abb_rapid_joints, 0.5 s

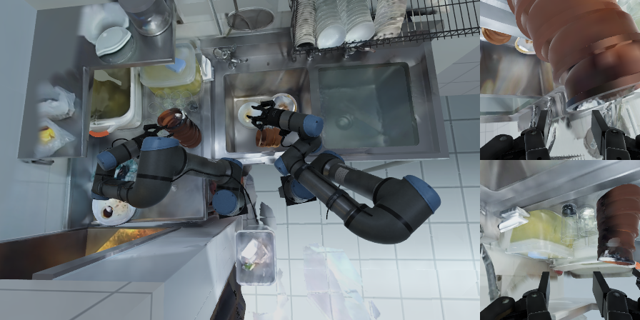R joints -59 -60 -149 -2 108 169, 366 -20 669, 53 69 -50, -79 61 1, 43. L joints -18 -116 -96 80 -51 155, 381 383 629, 44 -69 -58, 89 43 15, 43. Camera -7 1 1660, 17 7 -98, -19 -98 -10
T_ROB_R: MoveAbsJ [-58.7,-60.1,-149.5,-2.2,107.8,168.6], vmax, fine, tool0;
T_ROB_R: g_MoveTo 42.5;
T_ROB_L: MoveAbsJ [-18.1,-116.0,-96.0,80.0,-51.2,155.1], vmax, fine, tool0;
T_ROB_L: g_MoveTo 43.4;

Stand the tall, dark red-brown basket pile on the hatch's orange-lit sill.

T_ROB_L: MoveAbsJ [-20.8,-116.4,-96.9,82.9,-49.4,152.4], vmax, fine, tool0;
T_ROB_L: g_MoveTo 43.3;
